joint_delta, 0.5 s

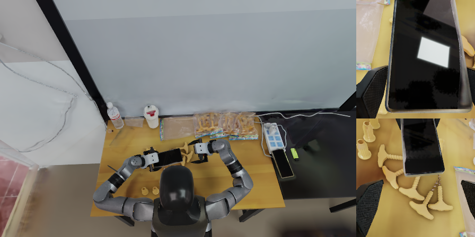R joints -46 -54 17 -8 23 21 75, 282 -63 188, 8 82 -57, 95 11 28, 82. L joints -37 80 -32 -24 -38 22 -40, 278 105 127, 35 -66 -67, -93 -21 -29, 76. Camera -163 -10 1152, 57 1 -82, -2 -100 -2

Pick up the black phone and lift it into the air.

R434540566522470506493500 L504497500500510498501484
